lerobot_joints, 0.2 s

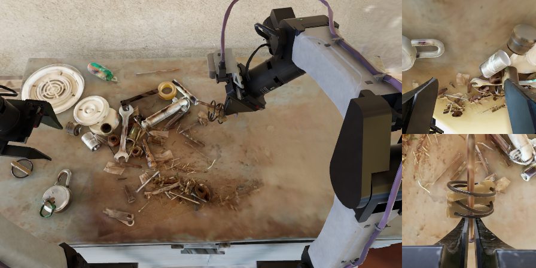R joints 9 110 87 -65 -49 -86, 347 -71 115, -9 75 -66, 99 11 -1, 5. L joints 26 103 77 -66 4 -54, 285 325 87, 1 -8 -100, 99 -16 2, 72. Camera 6 -6 692, 44 -1 -90, -1 -100 0
{"right_j1.pos": 8.7, "right_j2.pos": 110.2, "right_j3.pos": 87.3, "right_j4.pos": -64.6, "right_j5.pos": -48.8, "right_j6.pos": -86.0, "right_grip.pos": 6, "left_j1.pos": 26.3, "left_j2.pos": 102.6, "left_j3.pos": 77.2, "left_j4.pos": -66.0, "left_j5.pos": 4.2, "left_j6.pos": -54.3, "left_grip.pos": 82}

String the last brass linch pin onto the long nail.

{"right_j1.pos": 8.7, "right_j2.pos": 110.2, "right_j3.pos": 87.3, "right_j4.pos": -64.6, "right_j5.pos": -48.8, "right_j6.pos": -86.0, "right_grip.pos": 0, "left_j1.pos": 32.1, "left_j2.pos": 101.5, "left_j3.pos": 74.8, "left_j4.pos": -61.6, "left_j5.pos": 1.3, "left_j6.pos": -47.2, "left_grip.pos": 83}
